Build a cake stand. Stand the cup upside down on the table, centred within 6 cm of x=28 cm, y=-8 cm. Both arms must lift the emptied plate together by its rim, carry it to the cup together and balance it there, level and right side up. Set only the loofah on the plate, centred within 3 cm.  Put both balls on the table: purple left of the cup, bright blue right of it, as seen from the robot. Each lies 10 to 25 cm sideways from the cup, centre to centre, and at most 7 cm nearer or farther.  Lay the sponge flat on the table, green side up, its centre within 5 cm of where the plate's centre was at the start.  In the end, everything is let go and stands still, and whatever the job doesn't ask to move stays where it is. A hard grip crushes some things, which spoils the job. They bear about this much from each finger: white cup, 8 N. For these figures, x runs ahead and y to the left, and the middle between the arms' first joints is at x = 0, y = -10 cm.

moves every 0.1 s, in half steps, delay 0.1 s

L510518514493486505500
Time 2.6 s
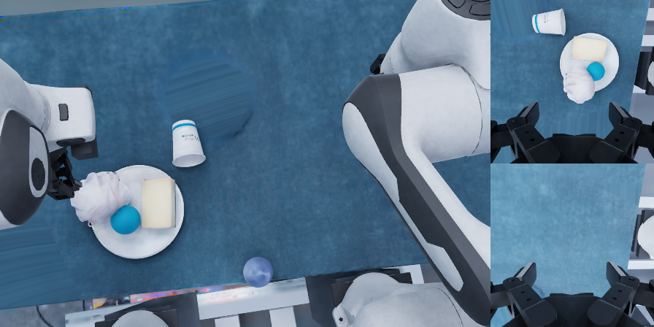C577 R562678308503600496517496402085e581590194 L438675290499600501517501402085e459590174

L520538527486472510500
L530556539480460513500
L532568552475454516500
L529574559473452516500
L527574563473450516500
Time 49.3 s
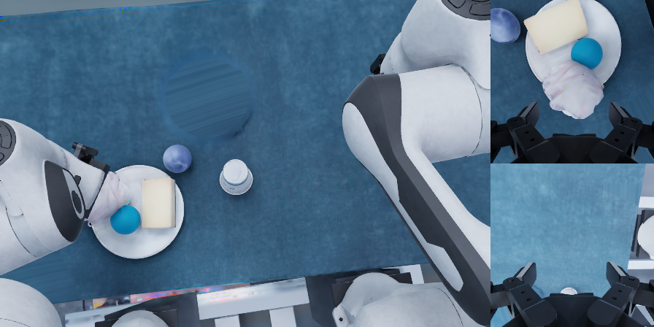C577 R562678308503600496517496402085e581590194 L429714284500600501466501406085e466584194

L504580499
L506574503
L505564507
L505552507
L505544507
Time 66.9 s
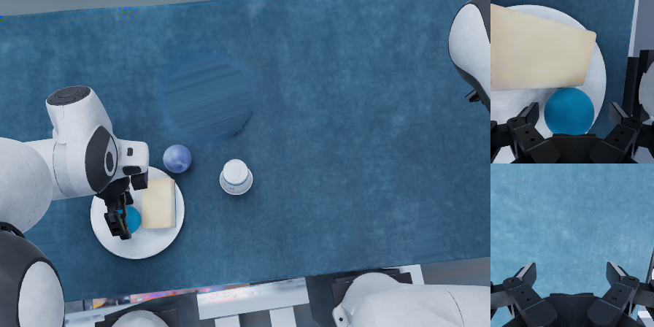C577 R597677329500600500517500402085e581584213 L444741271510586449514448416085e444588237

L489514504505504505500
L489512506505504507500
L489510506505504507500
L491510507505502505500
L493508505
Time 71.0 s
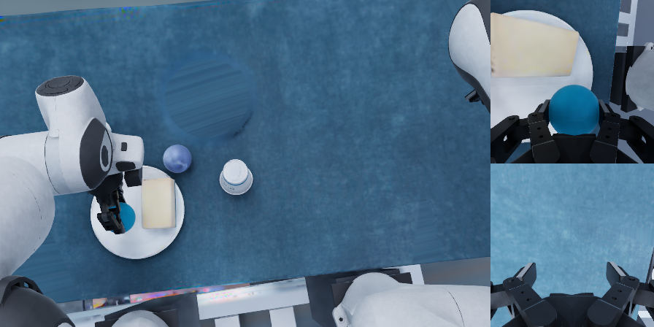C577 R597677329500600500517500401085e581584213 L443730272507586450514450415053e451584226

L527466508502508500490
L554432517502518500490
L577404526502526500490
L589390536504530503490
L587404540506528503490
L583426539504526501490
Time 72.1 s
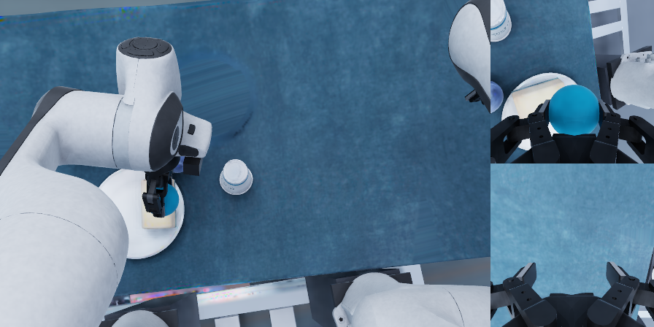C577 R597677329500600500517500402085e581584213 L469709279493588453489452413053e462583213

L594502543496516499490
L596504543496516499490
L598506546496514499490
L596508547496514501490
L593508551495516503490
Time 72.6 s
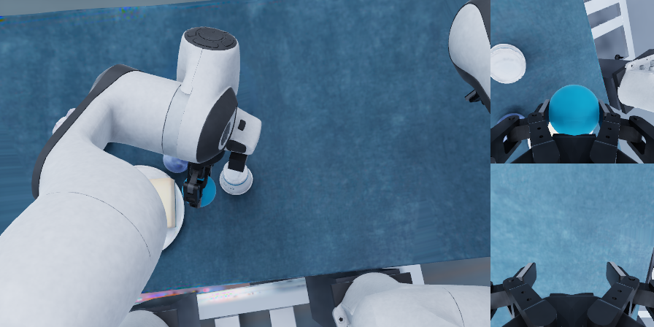C577 R597677329500600500517500402085e581584213 L487708283488589455477454414053e462583218

L591508553495518503490
L591510555497518504490
L589512554497516504490
L589520554497518506490
L589528554497518506490
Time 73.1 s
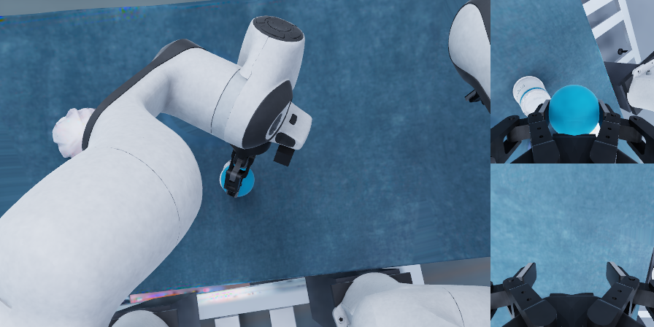C577 R597677329500600500517500402085e581584213 L503708288484589457467454418053e462585229

L583532553497516504490
L581546553497516504490
L577558553497516504490
L571562552499516504490
L567574549499516504490
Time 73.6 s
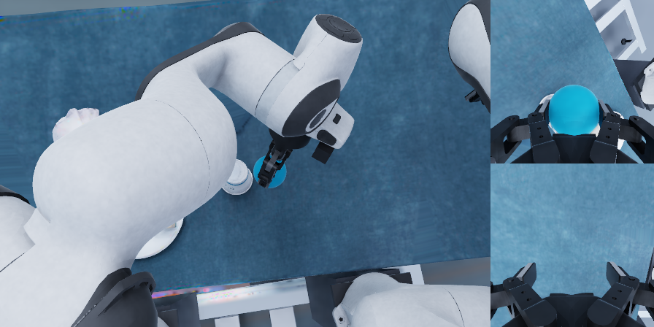C577 R597677329500600500517500402085e581584213 L519712293477589460455454424053e465592244

L563584548499514504490
L561592550499514504490
L563598552502514502490
L561596552502514502490
L555590551504512503490
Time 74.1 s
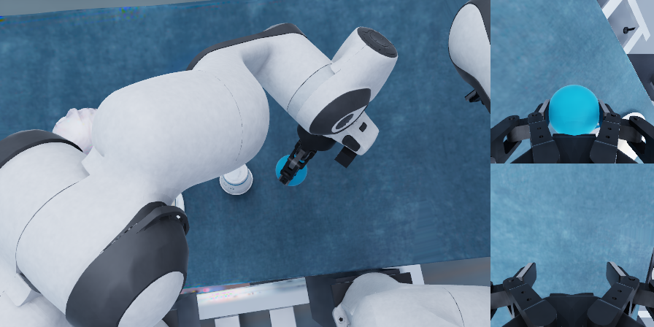C577 R597677329500600500517500402085e581584213 L530724296471588462446452431053e470601257

L547582548504508503490
L532562543506504501490
L518558539
L508554538506498501490
L504552537506496501490
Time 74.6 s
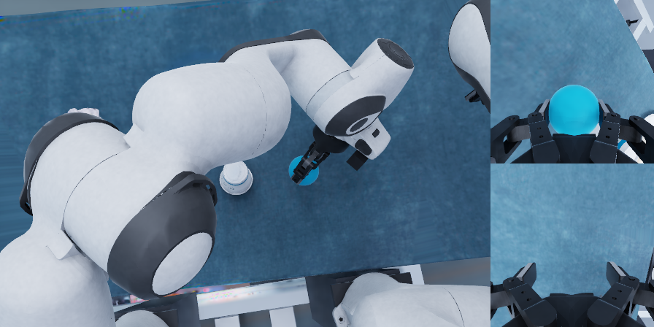C577 R597677329500600500517500402085e581584213 L537733298469587463441452435053e475609265

L503548535508496501490
L505548533508496501490
L505546531508496503490
L506546529508496503490
L506544529508496501490
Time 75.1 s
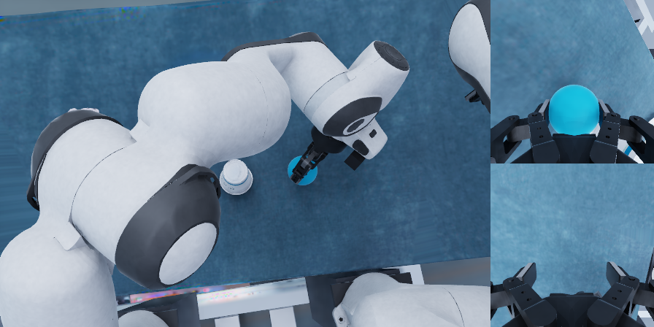C577 R597677329500600500517500402085e581584213 L537737299469587463441451435053e476612267

L504544529508496501490
L503542531508496501490
L501538531508496501490
L504534529508496501490
L504530529508496501490
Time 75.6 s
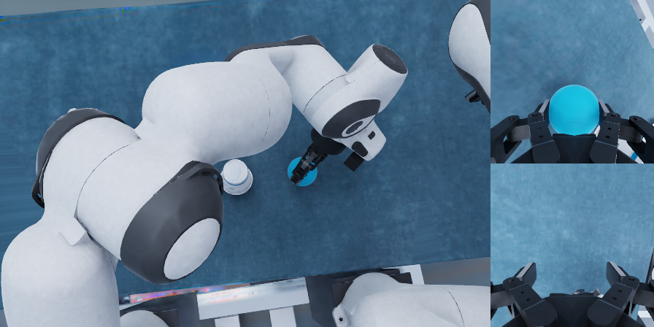C577 R597677329500600500517500402085e581584213 L537739299469587463441452435053e476613267

L504528529508498503490
L504528529508498503490
L502528529506496503490
L502526525
L501520516
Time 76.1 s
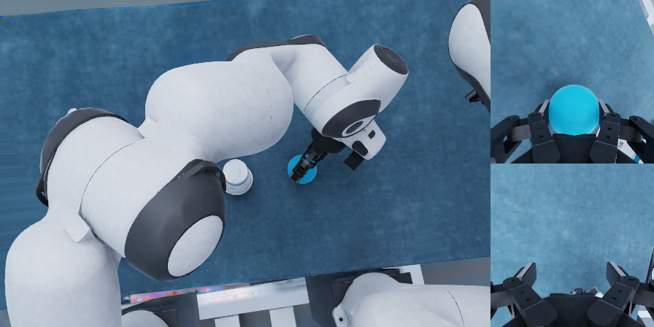C577 R597677329500600500517500402085e581584213 L537741301468588465442452434053e477614268

L503512509
L504502503
hold
hold
hold
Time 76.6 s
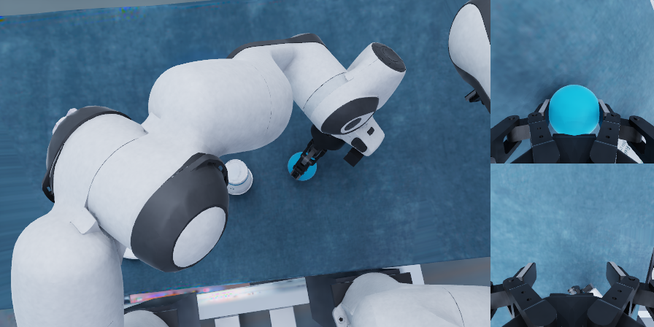C577 R597677329500600500517500402085e581584213 L537743303468588465443453433053e477616270

hold
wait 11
L498500498500502500532
L498500498500502500532
L498500498500502500532
L498498498500500500524
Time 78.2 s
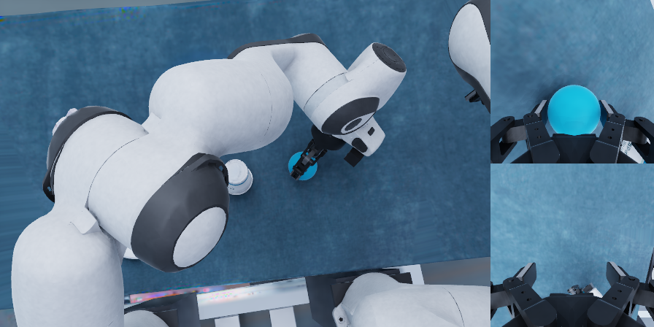C577 R597677329500600500517500402085e581584213 L538743302468588465443453433065e477616270

L498498500500500500515
L498498500500500498506
hold
hold
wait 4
L498496502
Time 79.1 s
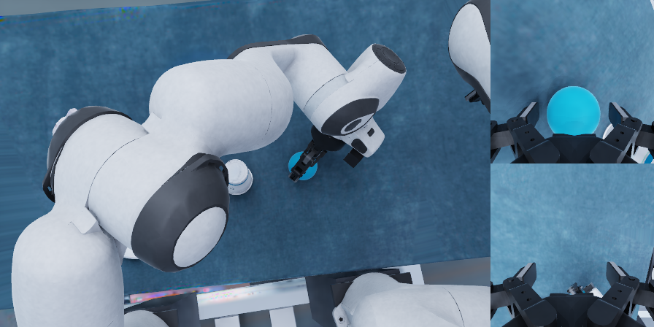C577 R597677329500600500517500402085e581584213 L538743302468588465443453433085e477616270

L498496502
L498496500
hold
hold
hold
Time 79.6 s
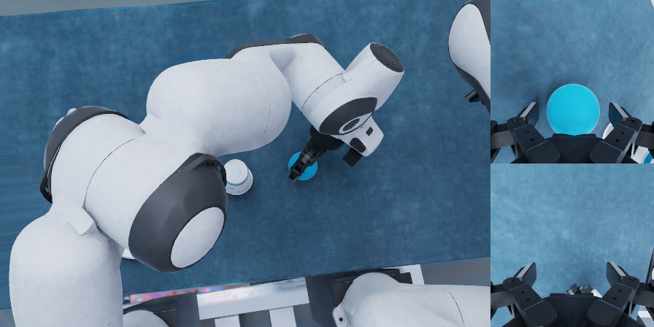C577 R597677329500600500517500402085e581584213 L537743303469588465443453433085e477616270

hold
L512466512
L522430526
L512402528499506494500
L496384526496510489500
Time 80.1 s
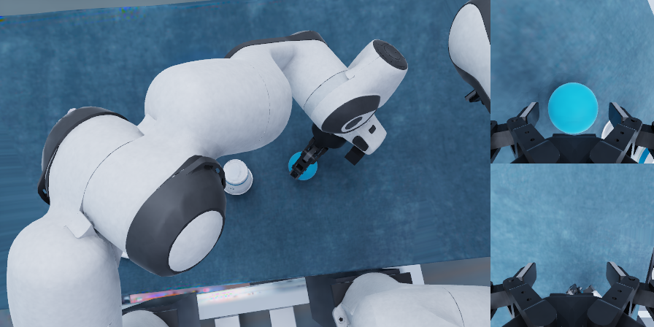C577 R597677329500600500517500402085e581584213 L538739304470589466441455433085e476614268

L464398511492514485500
L438418498491516482500
L414446482489518480500
L403466475489518478500
L411480474491516478500
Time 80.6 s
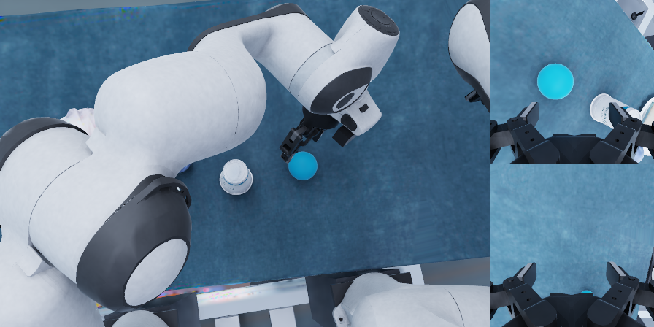C577 R597677329500600500517500402085e581584213 L531723307477591466430460441085e468604261

L411488472494518477500
L413490472494518477500
L411490474494520475500
L434490480497514481500
L434492482497514481500
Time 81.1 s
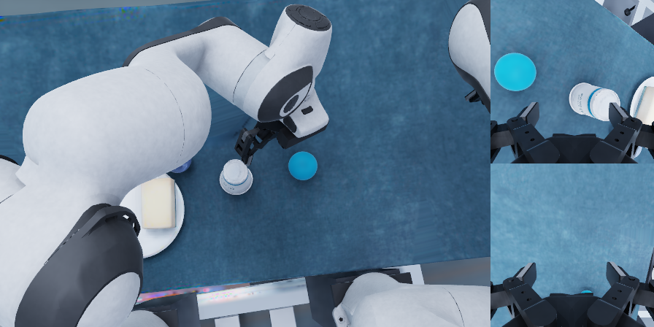C577 R597677329500600500517500402085e581584213 L514722304486592463418468452085e459595252

L434492482497516479500
L436492482496516477500
L426492482496516475500
L420490483496518475500
L428490485497516477500
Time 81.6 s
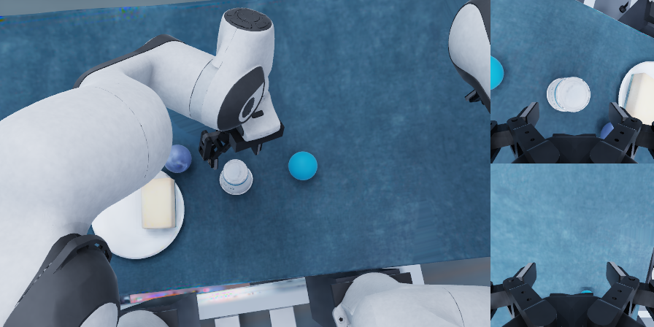C577 R597677329500600500517500402085e581584213 L499722301494592461410478462085e455590244

L425490486498518475500
L425490486498518475500
L431492489498516475500
L427494490496518475500
L425496490496518473500
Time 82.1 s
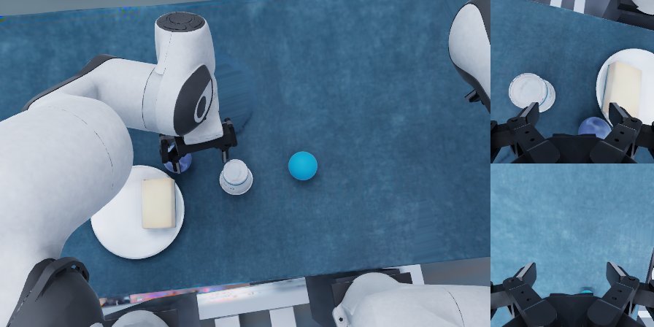C577 R597677329500600500517500402085e581584213 L482722298502591458404490473085e453587237

L421496490494520473500
L444494493495514479500
L449498492493514479500
L455500491493514479500
L457502491494516477500
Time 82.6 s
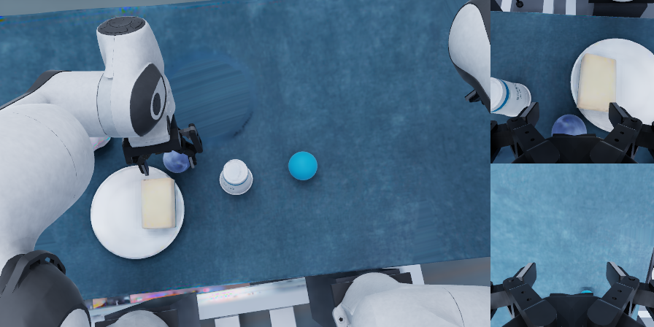C577 R597677329500600500517500402085e581584213 L468723296509589456402501482085e450587235

L466500495493512481500
L474506498493510483500
L484510499492508485500
L490512502492508485500
L491514503492506487500
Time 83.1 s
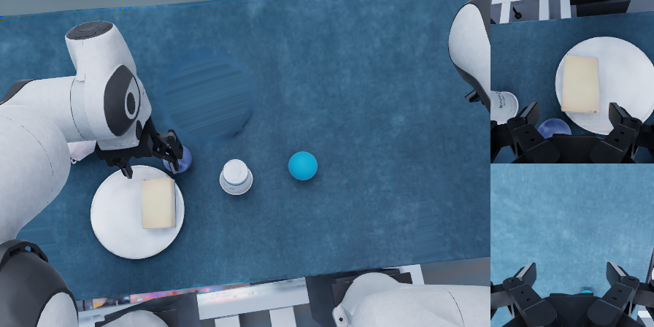C577 R597677329500600500517500402085e581584213 L459725294513588454401510490085e448587236

L491512505492506489500
L491512507494506489500
L489512508494506489500
L488512510493506491500
L490510513495506493500
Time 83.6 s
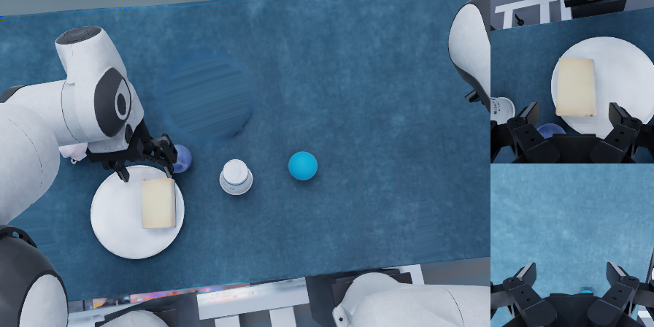C577 R597677329500600500517500402085e581584213 L457727292516586452401515493085e445588237

L494506515495504495500
L498502516497504495500
L499500518496504497500
L499500518
L499500518
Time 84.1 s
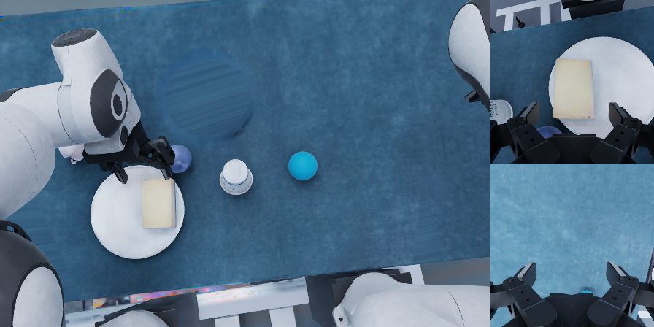C577 R597677329500600500517500402085e581584213 L456728292518585451402517494085e444588238

L501500516
L502500510
L503500507
hold
hold
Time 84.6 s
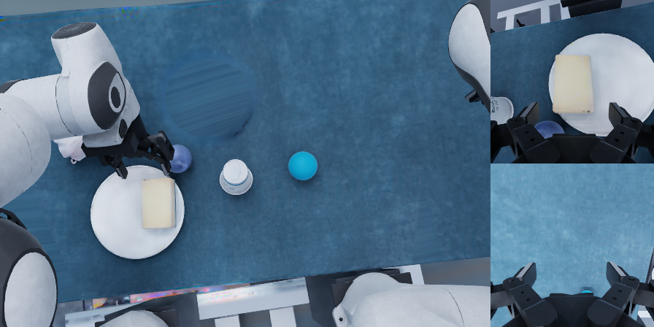C577 R597677329500600500517500402085e581584213 L455728294518585450402518494085e442590241

hold
hold
hold
L498498498
L496498497
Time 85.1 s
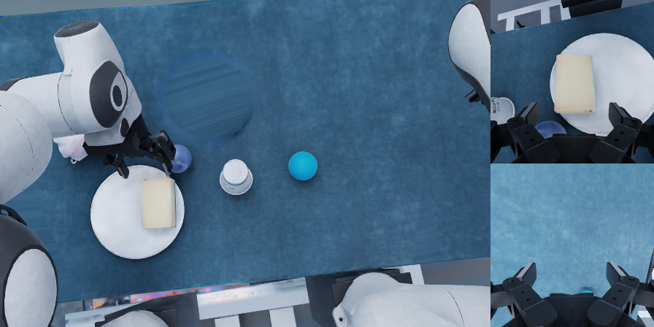C577 R597677329500600500517500402085e581584213 L456728294518584449402518495085e442590241

L498498498
L498498498
hold
hold
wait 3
L501500496
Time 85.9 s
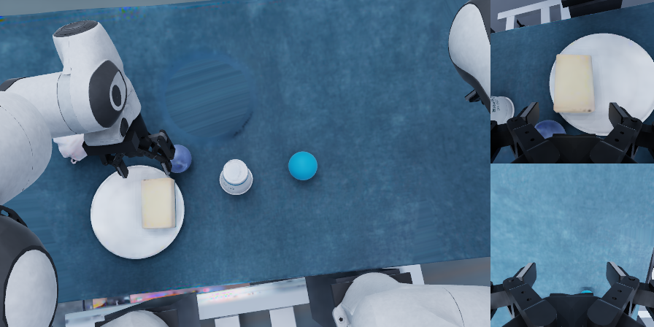C577 R597677329500600500517500402085e581584213 L456728294518584450402518494085e442590241

L501500496
L501500496
L501500496
hold
hold
hold
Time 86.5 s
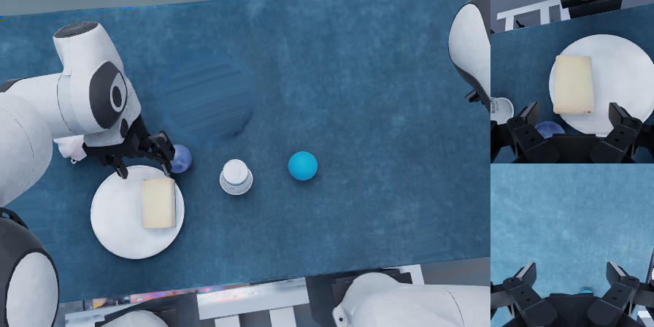C577 R597677329500600500517500402085e581584213 L456728294518584449402517495085e442590241

L506524487
L510544473502500498500
L510550473
L512556476
L511554481
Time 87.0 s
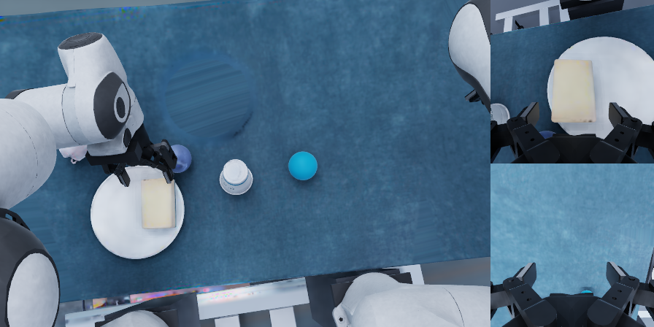C577 R597677329500600500517500402085e581584213 L456731290517584449402517495085e443590241

L510552487
L509546493
L509542495
L508538499
L506536501
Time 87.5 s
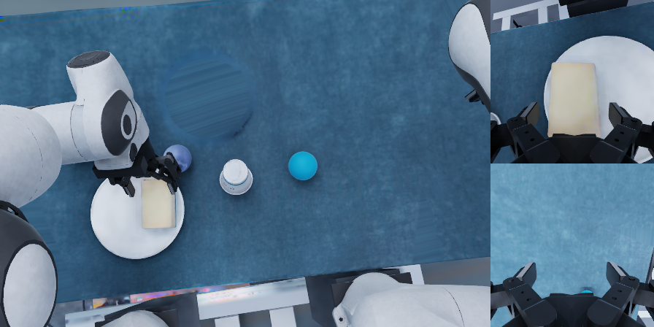C577 R597677329500600500517500402085e581584213 L458737285517584449402517495085e442591243

L506536501
L506530503
L506530503
L506530503
L503526505
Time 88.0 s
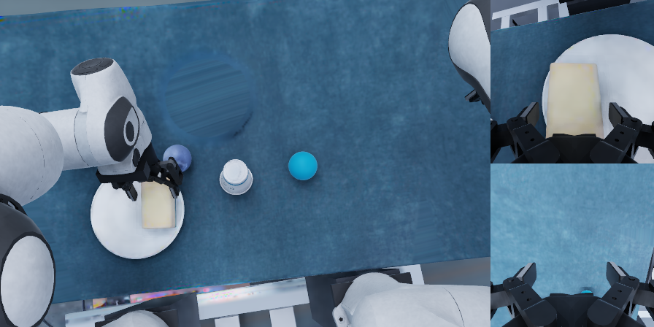C577 R597677329500600500517500402085e581584213 L458740284517584449402517495085e441591244

L503524507
L503520509
L502518510
L502518510
L502518510
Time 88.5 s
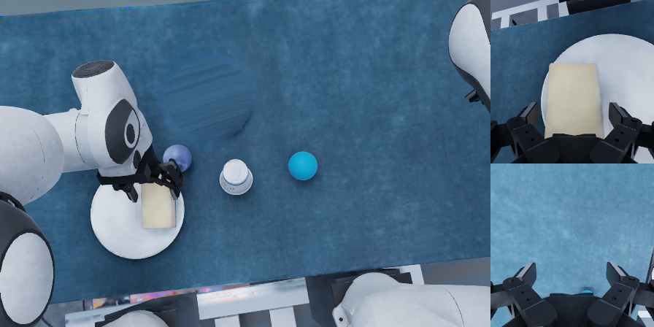C577 R597677329500600500517500402085e581584213 L459741284517584449402517495085e440592245

L503516507
L503512505
L503506505
L501502506
L499498506
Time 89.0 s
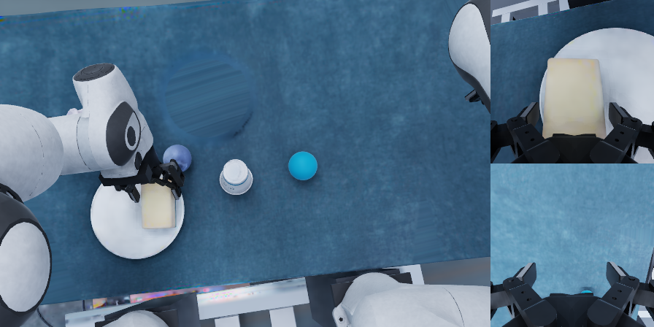C577 R597677329500600500517500402085e581584213 L459743284518585450402518495085e439593246

L499496506
L499496504
hold
hold
hold
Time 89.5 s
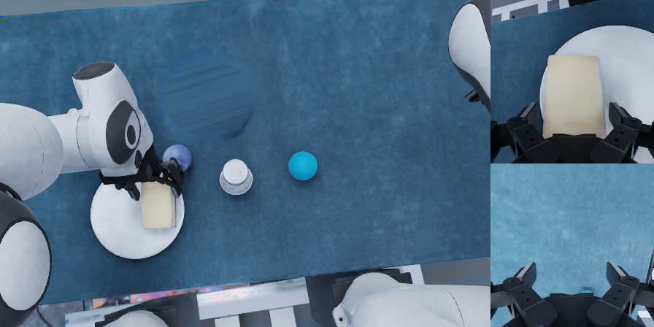C577 R597677329500600500517500402085e581584213 L459743285518585451402518495085e439593247

hold
L500498498498500500460
L500498498498500500460
L500498498498500500460
L500498498498500500460
L500498498498500500460
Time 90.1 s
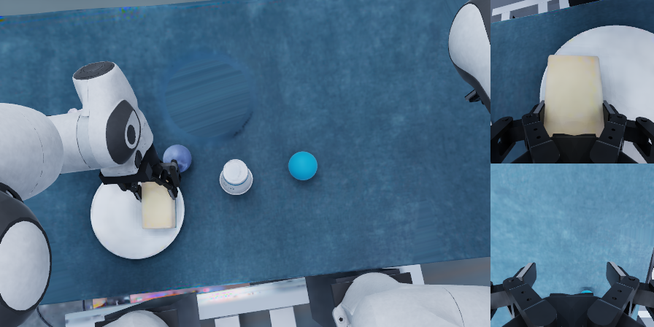C577 R597677329500600500517500402085e581584213 L459743285518585451402518495059e439593247

L501500496498500500460
L501500496500500500460
L500500498500500500460
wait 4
L500482498
L500462498
L500434500
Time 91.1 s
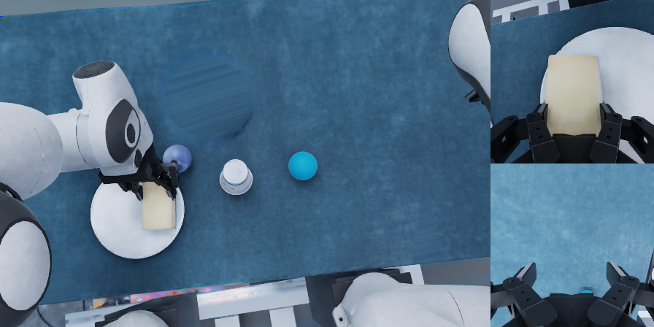C577 R597677329500600500517500402085e581584213 L459743284518584450402518495055e440593246

L502408502
L503420505
L503442505
L502466500
L505482497503500494490
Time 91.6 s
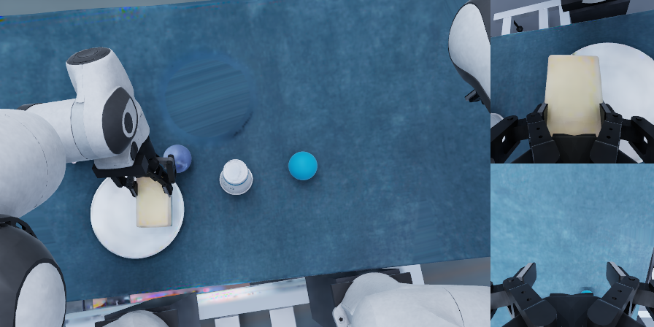C577 R597677329500600500517500402085e581584213 L458733285516585449401516495055e444589239

L507490495503500494490
L507492495503500494490
L505492495
L501494496
L499494496
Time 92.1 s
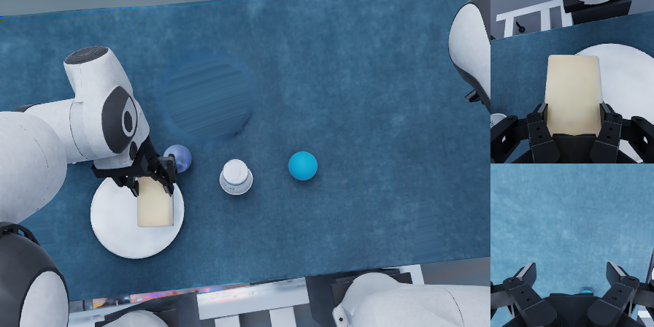C577 R597677329500600500517500402085e581584213 L459732285518584449402518495055e445588238

L496498497
L498500500
hold
hold
hold
